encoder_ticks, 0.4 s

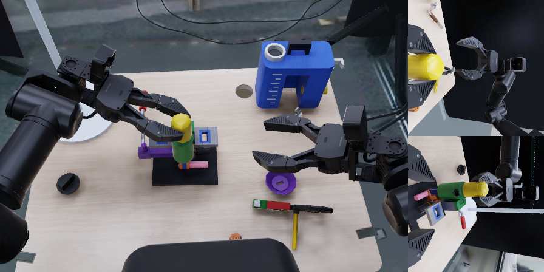R joints 3 -38 -7 -123 -27 34 56, 458 -141 186, 39 85 -34, 91 -42 0, 73. L joints -63 25 -56 -49 41 -5 -93, 488 22 207, -35 -90 -26, -93 36 0, 38. Camera 19 0 906, 54 -3 -84, -5 -100 0
2084,1615,1971,654,1736,2435,2686,73,1336,2332,1412,1486,2516,1986,995,38

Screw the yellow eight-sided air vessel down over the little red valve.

2084,1615,1971,654,1736,2435,2686,74,1336,2336,1411,1482,2515,1988,999,56
